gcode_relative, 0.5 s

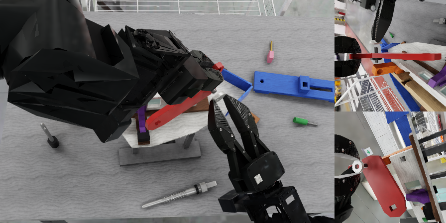R 417 -159 297, 87 42 27, -48 84 25, 27. L 455 -139 346, 39 -60 -70, 86 51 4, 9. Camera 153 3 867, 40 -10 -91, -6 -99 8

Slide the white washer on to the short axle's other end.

T1 G91 G1 X6.5 Y3.5 Z-2.6 A-0.4 B0.5 C0.0 S0.0
T2 G91 G1 X4.0 Y2.8 Z-1.5 A0.5 B-0.5 C0.4 S0.0
